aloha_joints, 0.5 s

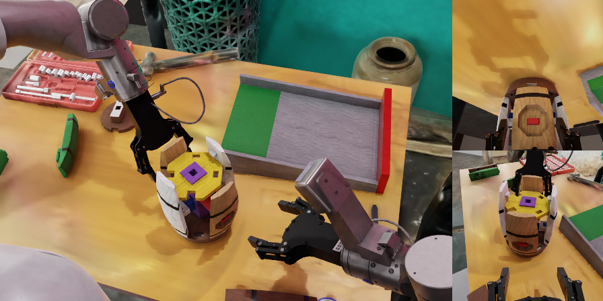R joints -22 30 8 -109 5 10 61, 343 -161 125, 41 78 -47, 88 -47 -1, 68. L joints -85 6 127 -39 128 22 71, 451 29 100, -32 -38 -87, 79 -62 -2, 68. Camera 12 -202 725, 60 17 -78, 19 -98 -8
[-1.480, 0.098, 2.218, -0.683, 2.236, 0.376, 1.246, 0.97, -0.389, 0.525, 0.145, -1.910, 0.093, 0.179, 1.059, 0.96]

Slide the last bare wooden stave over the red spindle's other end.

[-1.487, 0.229, 2.169, -0.679, 2.037, 0.017, 1.281, 0.38, -0.389, 0.525, 0.145, -1.910, 0.093, 0.179, 1.059, 0.98]
